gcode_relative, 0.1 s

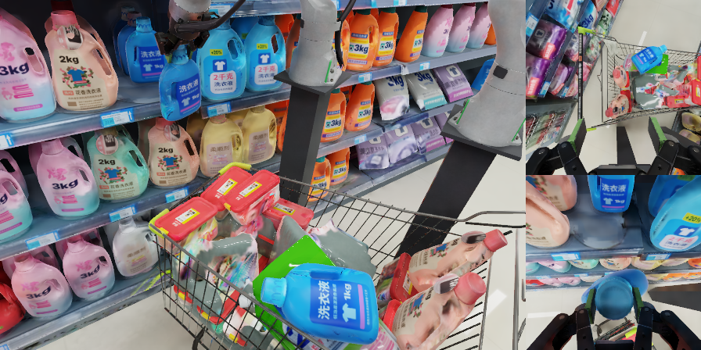R 394 -507 1128, -28 -54 -79, -92 40 5, 53. L 349 342 1405, 48 0 -88, 2 -100 2, 88. Camera 1058 193 1454, -68 -40 -61, -56 83 8

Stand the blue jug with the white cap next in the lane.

T1 G91 G1 X-1.5 Y-2.5 Z0.8 A-0.3 B0.1 C-0.6 S12.4
T2 G91 G1 X0.0 Y0.0 Z0.0 A0.0 B0.0 C0.0 S87.6
